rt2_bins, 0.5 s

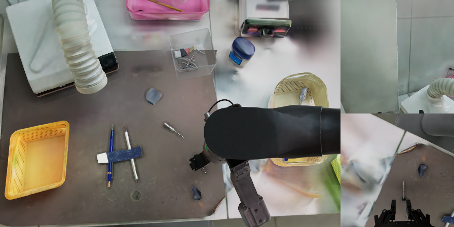R 270 -143 59, 1 0 -100, -41 91 -1, 20. L 464 340 239, 93 -24 -29, -25 -97 0, 71. Camera 156 -12 856, 26 -7 -96, -5 -100 6

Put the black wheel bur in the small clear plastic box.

0 127 131 124 129 129 131 182 128 128 128 128 128 128 0
